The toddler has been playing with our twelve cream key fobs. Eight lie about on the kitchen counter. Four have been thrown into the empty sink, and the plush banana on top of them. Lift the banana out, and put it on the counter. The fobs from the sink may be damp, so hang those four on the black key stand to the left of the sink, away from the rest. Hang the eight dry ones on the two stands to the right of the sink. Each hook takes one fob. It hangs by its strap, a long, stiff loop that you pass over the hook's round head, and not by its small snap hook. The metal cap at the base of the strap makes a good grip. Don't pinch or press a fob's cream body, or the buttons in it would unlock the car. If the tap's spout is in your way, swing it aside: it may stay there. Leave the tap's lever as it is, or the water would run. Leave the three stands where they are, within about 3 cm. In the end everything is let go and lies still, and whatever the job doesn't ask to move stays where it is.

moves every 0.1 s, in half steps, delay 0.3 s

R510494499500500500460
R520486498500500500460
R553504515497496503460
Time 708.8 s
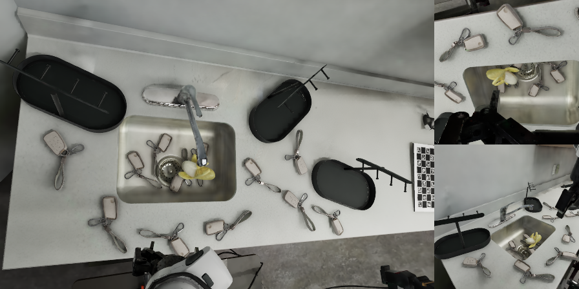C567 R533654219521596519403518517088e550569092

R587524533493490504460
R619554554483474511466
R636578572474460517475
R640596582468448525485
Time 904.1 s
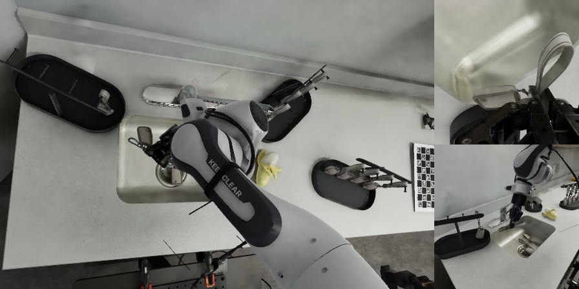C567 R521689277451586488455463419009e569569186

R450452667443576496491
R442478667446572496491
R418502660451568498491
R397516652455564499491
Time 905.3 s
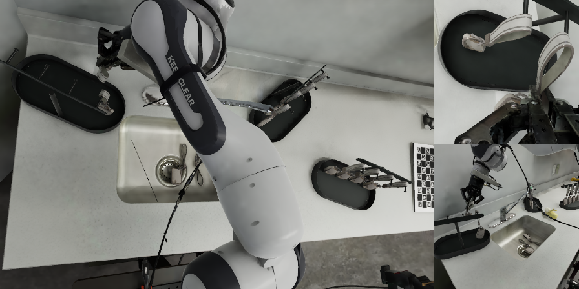C567 R487672325442581487419445521009e551605217

R470512509497504500491
R472512508
R477512508
R480512508
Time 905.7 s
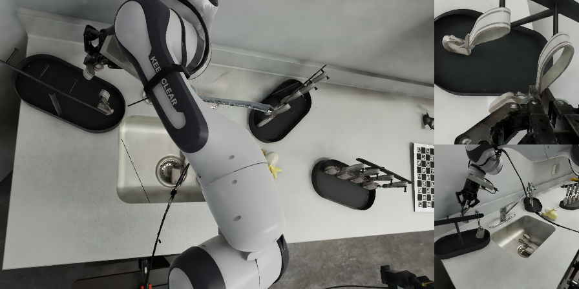C567 R481675326442580486420446524009e548610218

R481512510
R484512510496506499491
R484512510496506499491
R484512510
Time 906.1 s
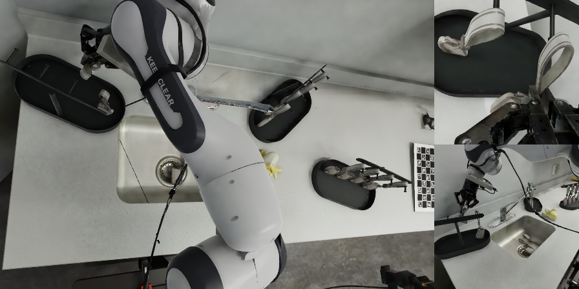C567 R480675326442580486420446524009e547610218

R486508508
R491498508
R500486511
R507480510
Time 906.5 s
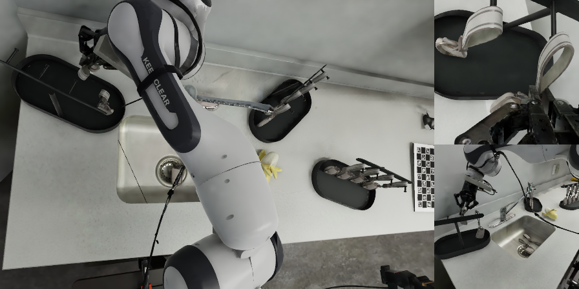C567 R479677326442580486420447527009e546612219

R508480506
R506488503
hold
R500502497
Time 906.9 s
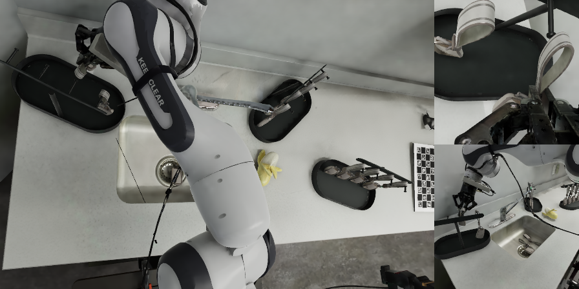C567 R478677327442580486420447527009e544615219

R500504497
R500504497
hold
hold
hold
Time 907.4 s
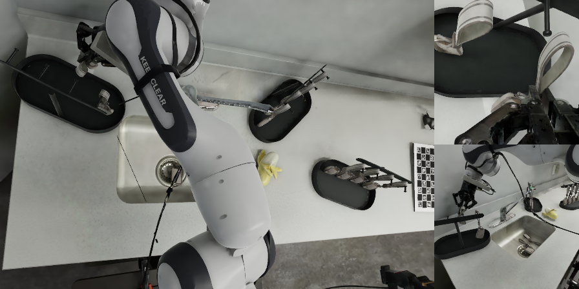C567 R478676327442580486420447527009e545615219

hold
R496504493
R490510487
R488510484
R485506484
R488498487
R490490490
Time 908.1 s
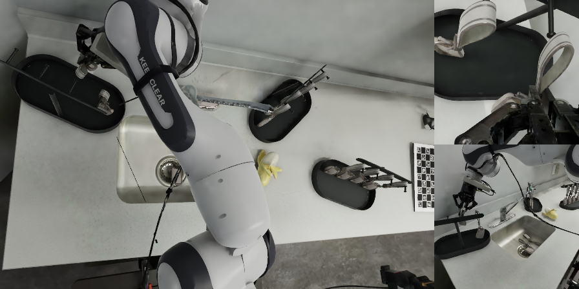C567 R478678326442580485420447528009e545615219

R493488493
R496486496
R497488497
R496492493
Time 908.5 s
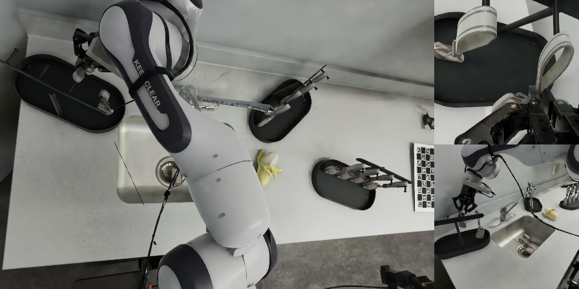C567 R477680325443581485419448528009e545613219

R496500490
R496506490
R496510493
R497508497
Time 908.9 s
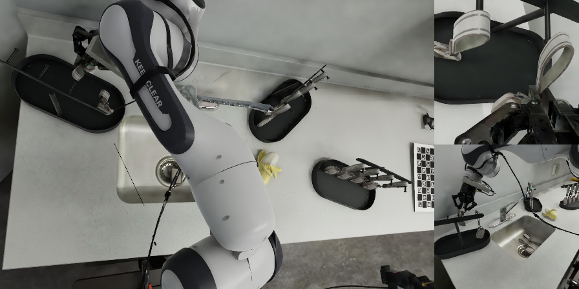C567 R476677325442580487420447528009e545610218

R496506496
R493504493
R493502490
R492500489
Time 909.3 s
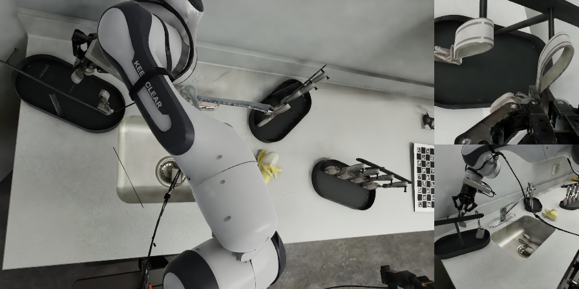C567 R476679324442580486420447527009e546609218

R494498491
R499498496
hold
hold
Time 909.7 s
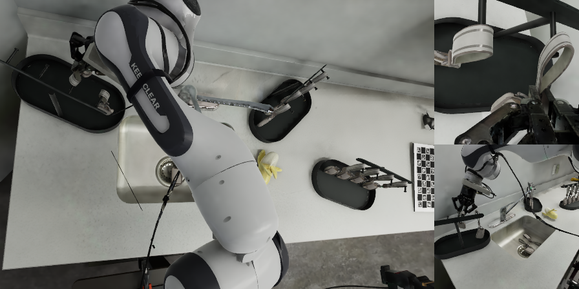C567 R475680322442580486420446527009e546607217

hold
R500496503
R500496503
R499498501
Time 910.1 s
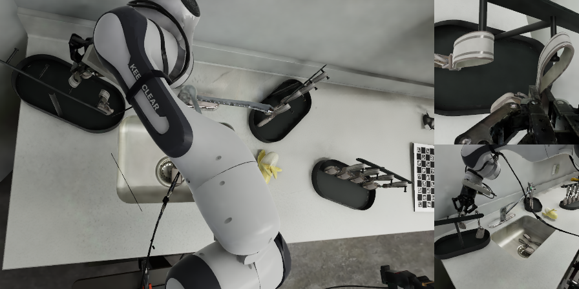C567 R475680322442580486420447527009e546606217

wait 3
R494504500
R489508497
R483512488
R479516478
R478514477
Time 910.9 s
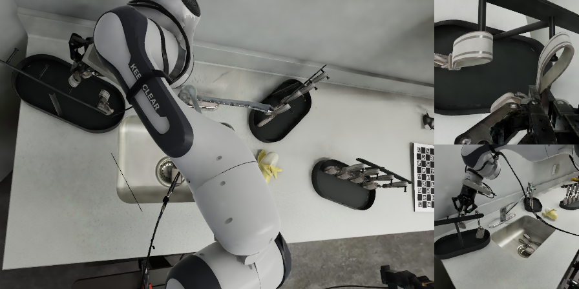C567 R475679322442580486420447527009e546606217

R481508477
R486504483501500499531
R490504487500500500531
R493502490500500500530
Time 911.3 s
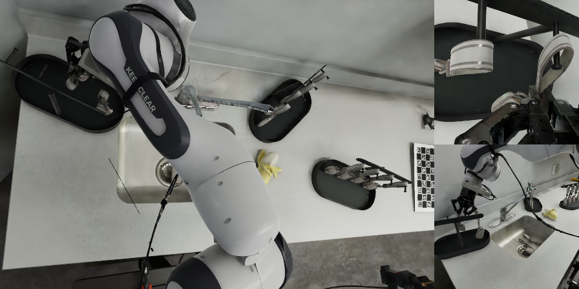C567 R473681320442580486420446527009e546605216

R497502494500500500521
R504500501501500499511
R508498509
R522492523
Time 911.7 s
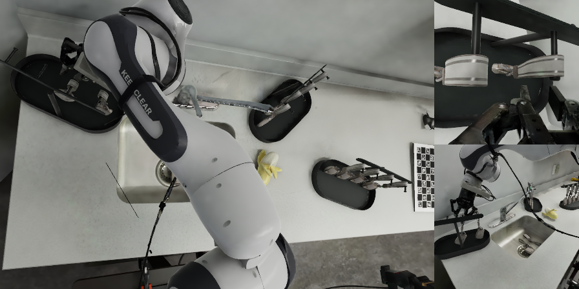C567 R471681319441580486420446527033e546603215

R536488537
R567484532496496510500
R592486520491492520500
R603498492485490531472
